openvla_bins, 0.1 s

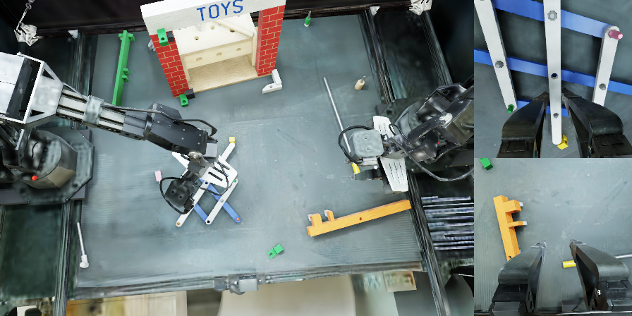R 247 23 712, -49 32 81, -9 -94 32, 28. L -62 39 825, 2 32 95, -84 -50 19, 14. Camera 818, -1 -32 -95

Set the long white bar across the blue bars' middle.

128 128 128 128 128 128 120 128 128 128 128 128 128 31
